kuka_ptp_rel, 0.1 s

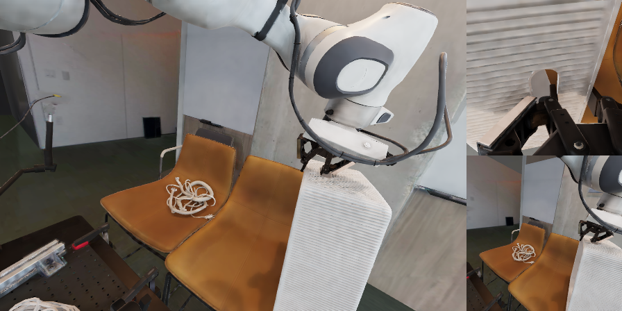R joints -41 33 7 -71 18 112 -49, 661 -379 368, 33 22 -92, -16 97 18, 39. Camera 157 -441 541, 80 51 -33, 57 -81 14

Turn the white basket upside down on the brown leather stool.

PTP_REL {A1 0.37, A2 -1.47, A3 -0.05, A4 -3.53, A5 -0.50, A6 2.76, A7 -0.40}
GRIP(0.4)
